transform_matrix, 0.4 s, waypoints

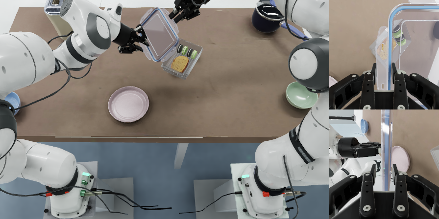R 531 -28 295, -36 76 -54, 21 -49 -84, 33. L 477 93 197, 26 -58 -77, 32 -70 64, 30. Camera -167 9 911, 45 0 -89, 1 -100 1
right matrix: 0.908 0.214 -0.360 0.531 0.419 -0.495 0.762 -0.028 -0.015 -0.842 -0.539 0.295; gripper: 0.033
left matrix: 0.913 0.318 0.255 0.477 0.408 -0.703 -0.583 0.093 -0.006 0.636 -0.771 0.197; gripper: 0.030

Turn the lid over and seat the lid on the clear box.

right matrix: 0.911 0.218 -0.351 0.533 0.413 -0.484 0.772 -0.025 -0.002 -0.847 -0.531 0.296; gripper: 0.034
left matrix: 0.914 0.313 0.257 0.480 0.405 -0.703 -0.585 0.091 -0.002 0.639 -0.770 0.199; gripper: 0.000
